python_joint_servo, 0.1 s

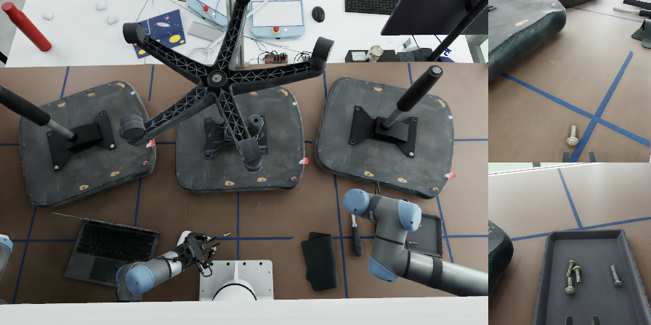R joints 23 -95 121 -118 95 -193, 247 -576 73, -11 -71 -70, -98 20 -4, 21. L joints 4 -102 -97 -161 -63 -20, 187 82 43, 36 -65 -67, -87 -49 0, 21. Camera 124 -29 1131, 32 0 -95, -2 -100 0
right.servo_j([0.393, -1.660, 2.111, -2.067, 1.662, -3.364])
right.gripper.move(0.021)
left.servo_j([0.072, -1.786, -1.697, -2.815, -1.093, -0.352])
left.gripper.move(0.021)

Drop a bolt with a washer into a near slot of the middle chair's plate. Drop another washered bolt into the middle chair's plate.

right.servo_j([0.381, -1.694, 2.051, -2.000, 1.616, -3.449])
